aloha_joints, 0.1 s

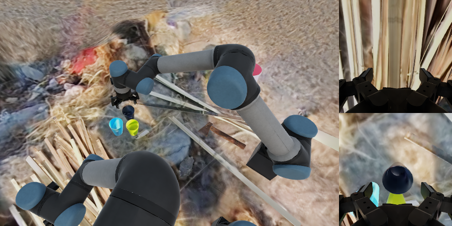R joints -167 -42 67 -122 -94 42, 755 40 246, 13 -4 -99, -50 -87 -3, 85. L joints -164 -52 99 -135 -90 16, 561 554 167, -2 0 -100, 1 -100 0, 85. Camera 157 405 1042, 38 -47 -80, -78 -63 0
[-2.858, -0.916, 1.727, -2.358, -1.565, 0.276, 1.00, -2.920, -0.728, 1.168, -2.128, -1.636, 0.740, 1.00]

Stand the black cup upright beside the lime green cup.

[-2.858, -0.916, 1.727, -2.358, -1.565, 0.276, 0.99, -2.926, -0.722, 1.011, -1.919, -1.604, 0.743, 1.00]
